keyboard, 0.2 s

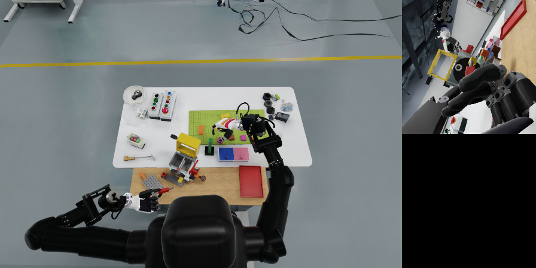R 87 989 479, -57 65 -50, -67 -1 74, 39, tips -71 107 181, -80 174 201, -69 120 145, -87 120 134, -108 124 126. L -191 1038 209, 77 0 64, 26 91 -31, 15, tips -1 145 169, 5 186 182, 17 143 132, 32 153 122, 53 161 116. Camera 1193, 0 89 45, 100 0 0

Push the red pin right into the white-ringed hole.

R> x2 L> d11 r5 s8 k9 q7 l6 x11
